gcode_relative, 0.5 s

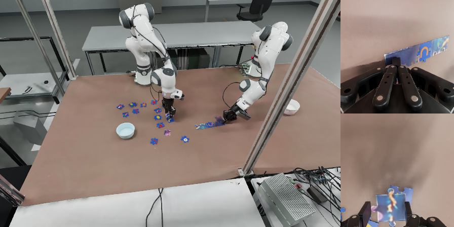R 493 -370 43, 0 1 -100, 89 46 1, 54. L 588 8 16, 1 -57 -82, 1 -82 57, 0. Camera 1492 -486 987, -73 9 -68, 12 99 0

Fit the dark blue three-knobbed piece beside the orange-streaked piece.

T1 G91 G1 X30.5 Y48.9 Z-0.3 A0.0 B0.1 C-6.9 S42.1
T2 G91 G1 X0.0 Y0.0 Z0.0 A0.0 B0.0 C0.0 S0.0
